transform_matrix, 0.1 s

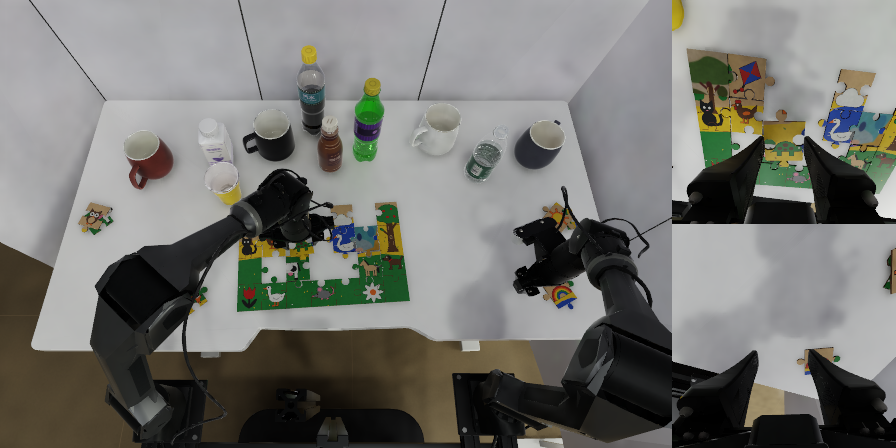R 217 -410 48, 0 1 -100, 37 -93 -1, 63. L 307 59 50, 1 -2 -100, 16 -99 2, 49. Camera 0 -8 850, 39 -1 -92, -1 -100 0
right matrix: 0.928 0.372 0.001 0.217 0.372 -0.928 0.007 -0.410 0.004 -0.006 -1.000 0.048; gripper: 0.063
left matrix: 0.987 0.163 0.011 0.307 0.164 -0.986 -0.021 0.059 0.007 0.022 -1.000 0.050; gripper: 0.049

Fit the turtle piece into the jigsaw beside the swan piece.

right matrix: 0.914 0.405 -0.005 0.204 0.405 -0.914 0.006 -0.447 -0.002 -0.008 -1.000 0.045
left matrix: 0.993 0.119 0.002 0.313 0.119 -0.993 -0.011 0.038 0.000 0.011 -1.000 0.038; gripper: 0.042
